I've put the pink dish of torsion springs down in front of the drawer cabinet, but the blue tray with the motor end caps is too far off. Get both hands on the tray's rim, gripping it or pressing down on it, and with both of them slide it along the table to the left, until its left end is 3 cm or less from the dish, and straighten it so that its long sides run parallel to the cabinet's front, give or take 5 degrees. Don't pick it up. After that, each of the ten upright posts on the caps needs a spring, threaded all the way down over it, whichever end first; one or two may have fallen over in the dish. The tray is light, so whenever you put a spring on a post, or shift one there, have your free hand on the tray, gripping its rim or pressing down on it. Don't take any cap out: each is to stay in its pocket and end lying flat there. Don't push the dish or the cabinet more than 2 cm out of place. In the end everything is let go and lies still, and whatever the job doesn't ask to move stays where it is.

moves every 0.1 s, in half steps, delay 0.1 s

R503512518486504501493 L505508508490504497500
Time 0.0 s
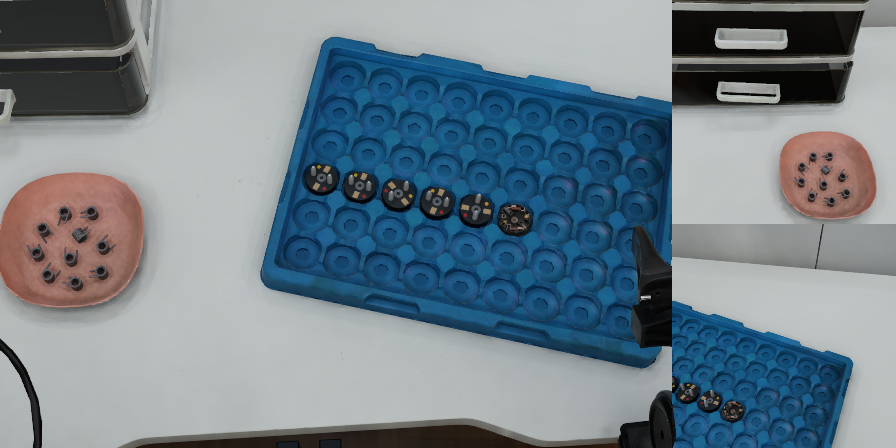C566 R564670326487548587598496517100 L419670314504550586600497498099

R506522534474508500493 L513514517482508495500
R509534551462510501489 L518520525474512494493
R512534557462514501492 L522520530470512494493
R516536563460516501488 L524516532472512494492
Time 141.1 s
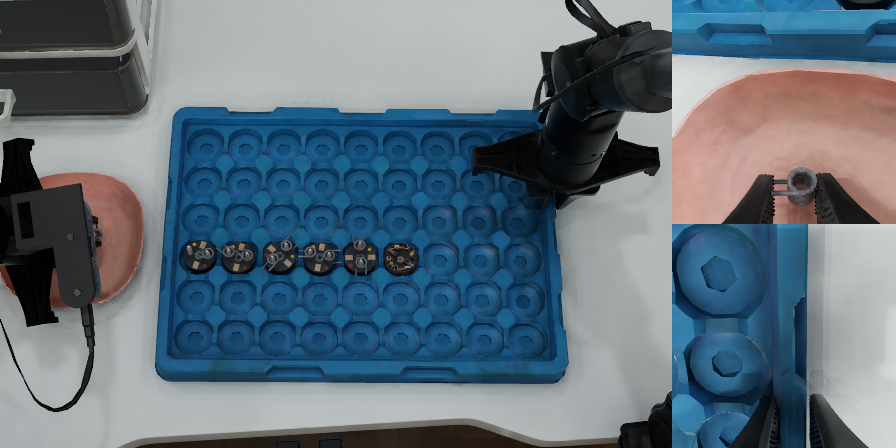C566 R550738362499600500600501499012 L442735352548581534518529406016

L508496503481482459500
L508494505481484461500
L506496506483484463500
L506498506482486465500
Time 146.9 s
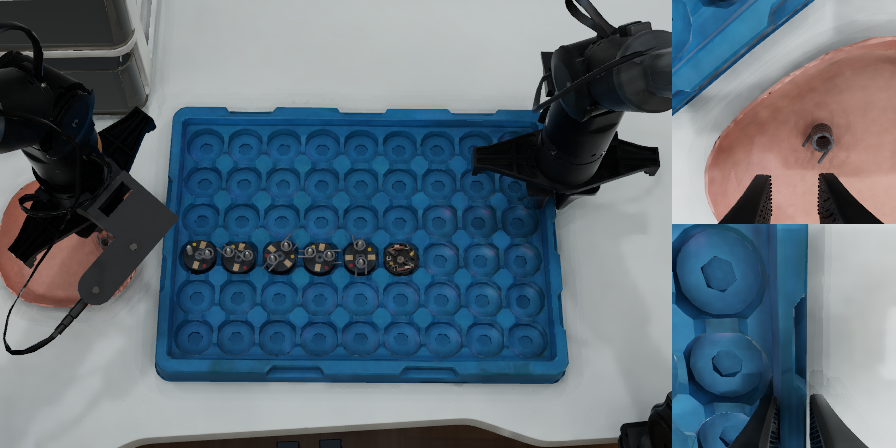C566 R550738362499600500600501499012 L446731354501599510438508422018

L493522481482500501500
L495514484486500501500
L495508484490500503500
L495506484490500503500
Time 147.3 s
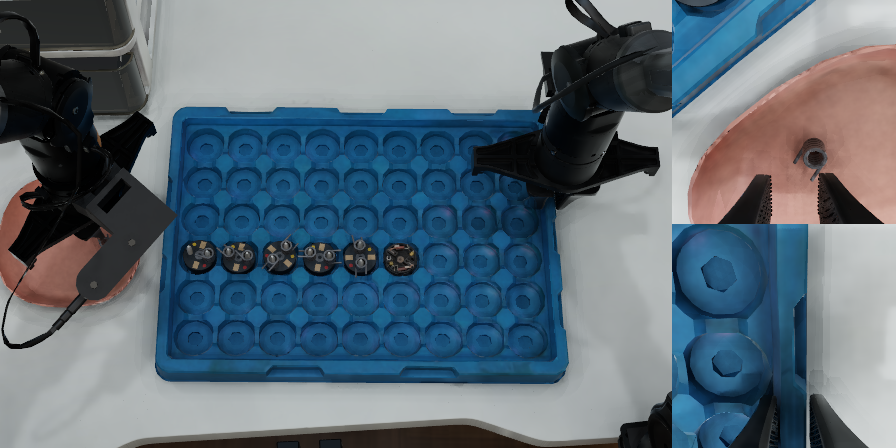C566 R550738362499600500600501499012 L446733353502600505438505421018

L495506484490500503500
L495506484492500503500
L495504486494500502500
L497502492
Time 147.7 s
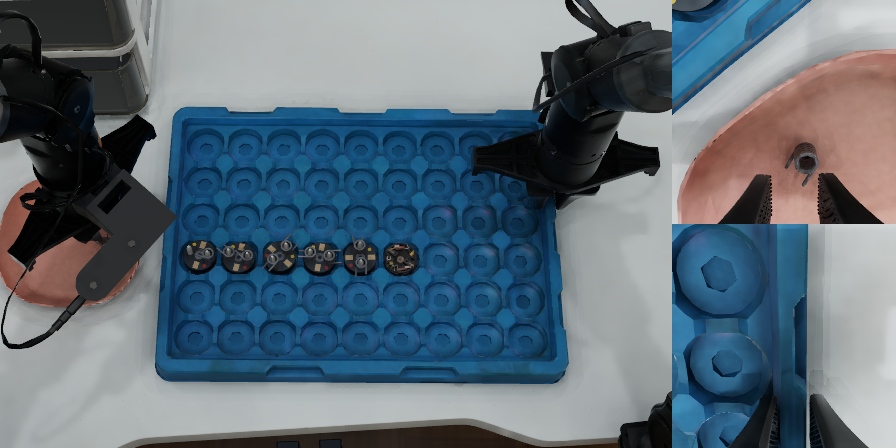C566 R550738362499600500600501499012 L446733352501600502438503421018

L498502494
L498502494
L498502496
hold
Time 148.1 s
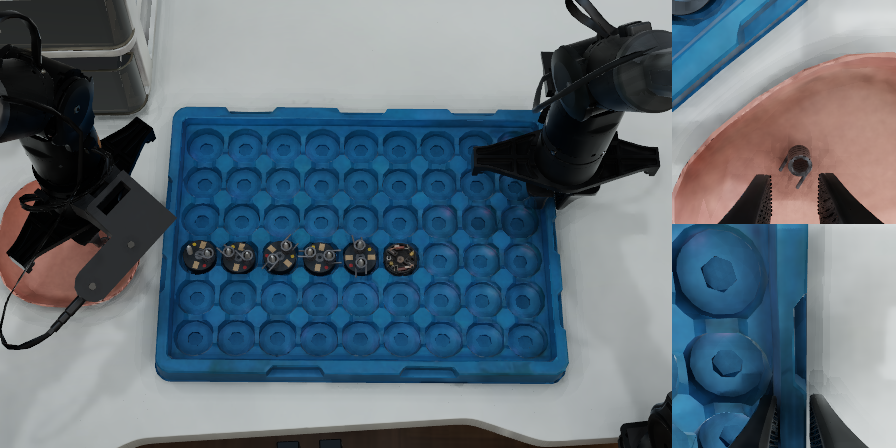C566 R550738362499600500600501499012 L445734351501600501438501421018

hold
L496508498500494500500
L494514498500488500500
L494518502500486500500
L498520506502486500500
L500514506502490500500
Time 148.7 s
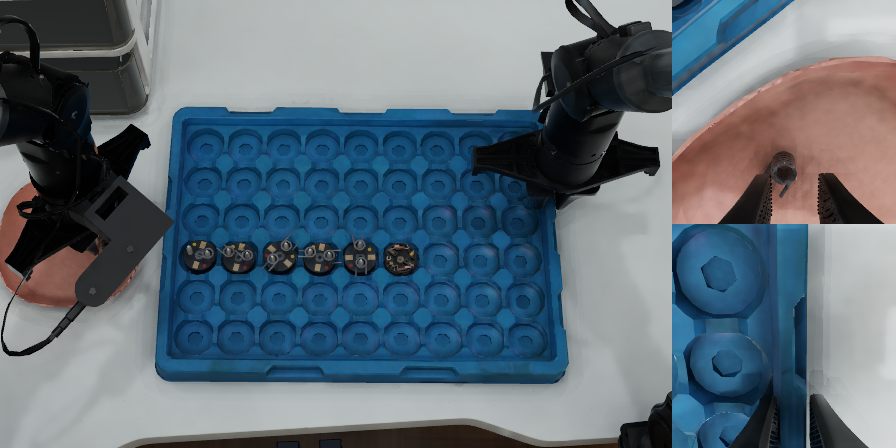C566 R550738362499600500600501499012 L444736350500600499441499419018

L502514506504494498500
L502516506
L502518506
L502518506
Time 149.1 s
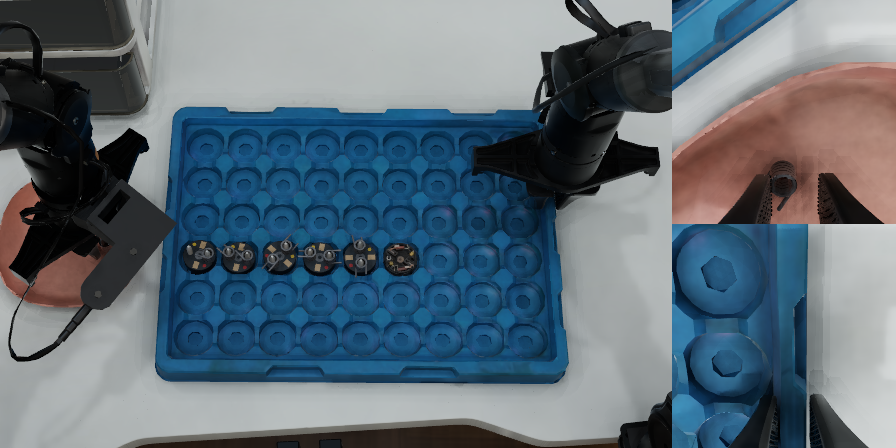C566 R550738362499600500600501499012 L444738350500600499443500418018

L502512506
L502506506
L502502506
L502502506
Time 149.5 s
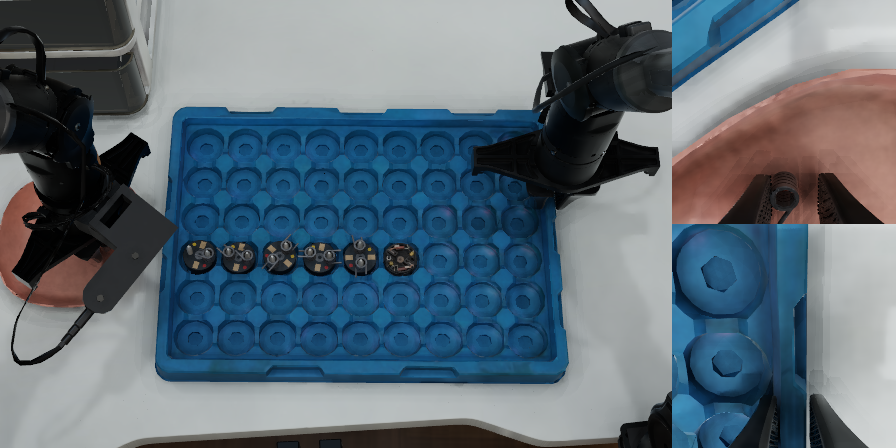C566 R550738362499600500600501499012 L444740350501600500444500417018

L502500506
hold
hold
hold
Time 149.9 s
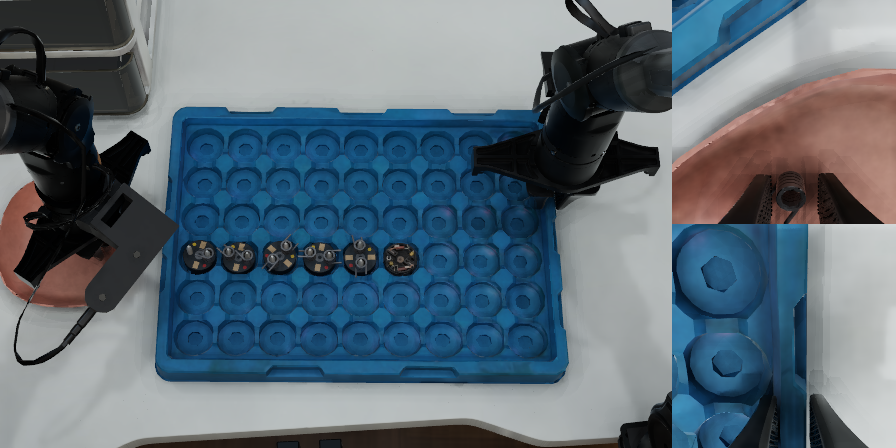C566 R550738362499600500600501499012 L444740351501600501444501417018

L500500502500500500490
L500500502500500500490
hold
hold
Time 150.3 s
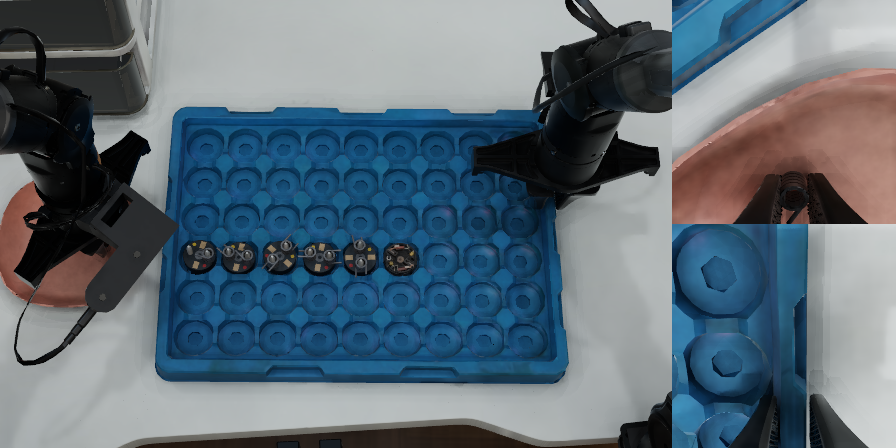C566 R550738362499600500600501499012 L444740351501600501444501417010

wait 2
L500486502
L500474502
L504454500
L508434501500502500500
L526430500500508500500
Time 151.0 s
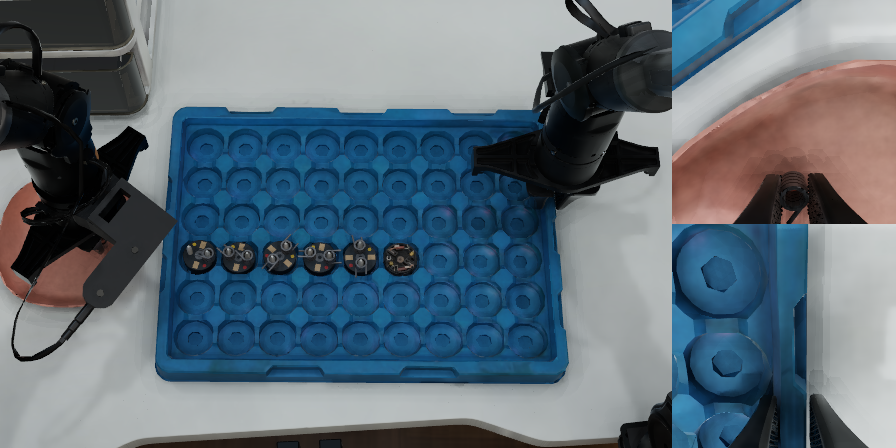C566 R550738362499600500600501499012 L444737351501600500445501417010

L542434499500514500500
L560454498500520500500
L566470499500522500500
L552482498500518500500
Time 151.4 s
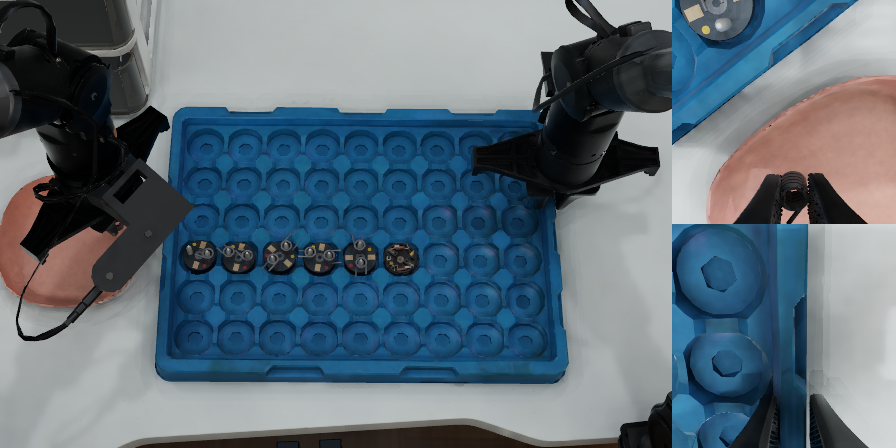C566 R550738362499600500600501499012 L450729352500600501438501421010

L546492495498516500500
L541496493498514500500
L541498493498516500500
L537496492498514500500
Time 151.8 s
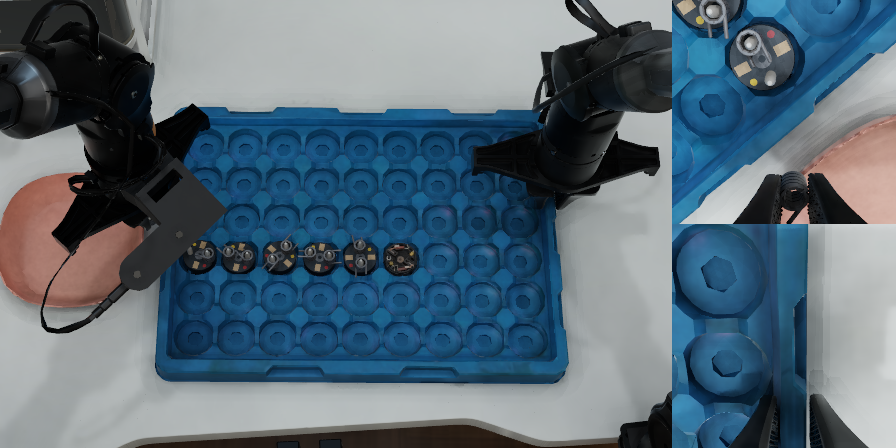C566 R550738362499600500600501499012 L458728352501600502432502427010

L526496494498510500500
L521498489498506500500
L517502487
L517504485
